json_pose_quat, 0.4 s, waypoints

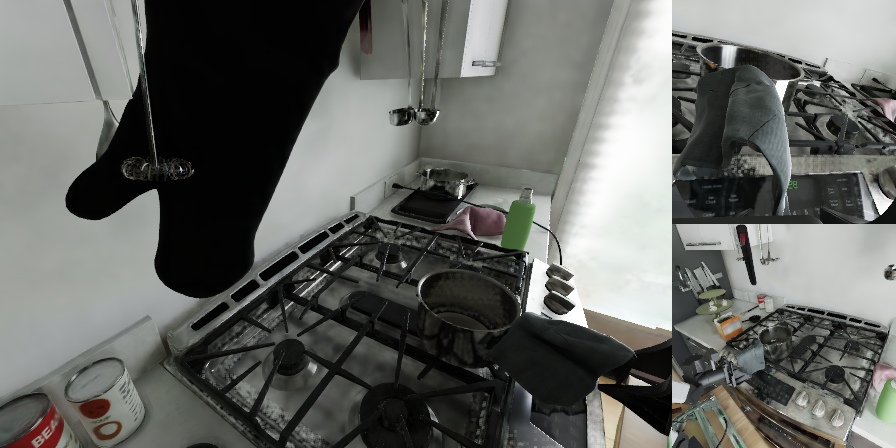R 332 46 84, 94 -28 -18, -23 -93 27, 57. Camera 504 547 508, 51 -74 -43, -83 -56 -2
{"arm": {"position": [0.332, 0.046, 0.084], "rotation": [0.181, 0.769, -0.004, 0.613], "gripper": 0.057}}

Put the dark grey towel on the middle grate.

{"arm": {"position": [0.340, 0.050, 0.093], "rotation": [0.169, 0.761, -0.010, 0.626], "gripper": 0.058}}
